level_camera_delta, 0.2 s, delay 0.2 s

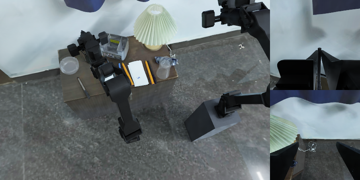R 348 616 629, -18 64 75, 97 -2 25, 86. L -242 732 617, -46 4 89, 89 0 46, 6. Camera 900, 1 91 41, 100 -1 0

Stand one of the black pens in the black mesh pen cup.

R500500500500500500500 L500523501499500501497
